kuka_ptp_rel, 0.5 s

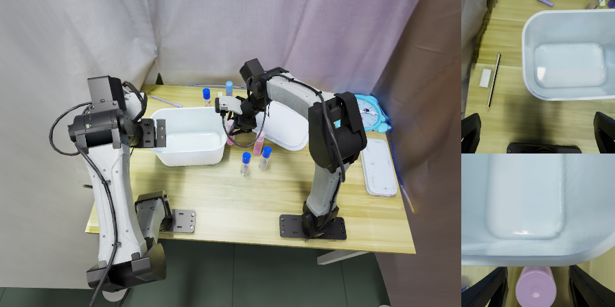R joints 29 106 80 -50 -30 -64, 300 33 108, -7 53 -85, 99 13 -1, 54. L joints 16 47 68 -82 6 10, 162 260 252, 49 4 -87, 8 -100 0, 98. Camera -187 26 833, 47 1 -88, 4 -100 2

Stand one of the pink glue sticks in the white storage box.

R: PTP_REL {A1 0.04, A2 -0.15, A3 -0.20, A4 0.19, A5 0.08, A6 0.13}
R: GRIP(53.8)
